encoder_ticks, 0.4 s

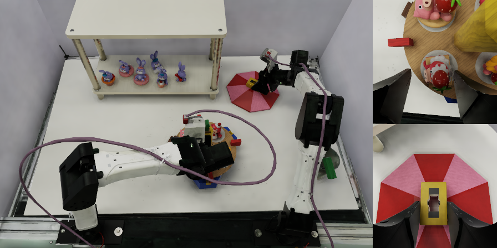R joints -8 136 108 -25 -51 -46, 564 -272 58, 49 71 -50, 82 -57 -1, 36. L joints -71 102 83 -60 -44 -71, 204 -4 126, 70 9 -71, 9 -100 -4, 64. Camera -178 -6 942, 53 1 -85, 1 -100 -1
1956,3599,3274,1764,1467,1529,36,1236,3212,2997,1367,1553,1243,64

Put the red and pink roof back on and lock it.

1956,3599,3272,1768,1466,1530,20,1245,3059,2953,1533,1626,1513,57
